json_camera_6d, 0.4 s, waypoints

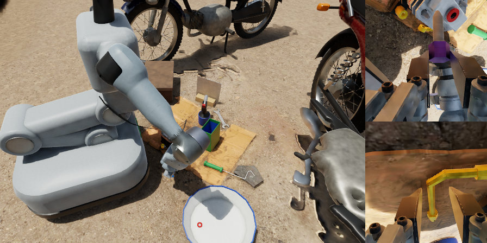R 4 226 1330, 20 11 97, -86 -46 23, 27. L -168 -53 1280, 46 84 29, 88 -40 -25, 19. Camera 1109, 0 -71 -71
{"right": {"position": [0.004, 0.226, 1.330], "rotation": [-0.472, 0.881, -0.003, -0.859, -0.460, 0.226], "gripper": 0.027}, "left": {"position": [-0.168, -0.053, 1.280], "rotation": [0.098, -0.368, 0.925, 0.883, -0.397, -0.252], "gripper": 0.019}}

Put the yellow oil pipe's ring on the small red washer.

{"right": {"position": [0.004, 0.227, 1.329], "rotation": [-0.470, 0.883, 0.002, -0.860, -0.458, 0.225], "gripper": 0.000}, "left": {"position": [-0.168, -0.053, 1.280], "rotation": [0.098, -0.368, 0.925, 0.883, -0.397, -0.252], "gripper": 0.000}}
